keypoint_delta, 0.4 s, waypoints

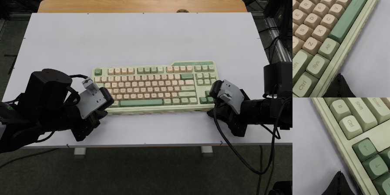R 187 554 264, -61 73 30, 43 -1 90, 0. L -106 541 254, 58 72 39, 53 4 -85, 0. Camera 589, 1 87 49, 100 -2 0

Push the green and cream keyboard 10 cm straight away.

R498496502491494492494495501 L500508500509495491510497492
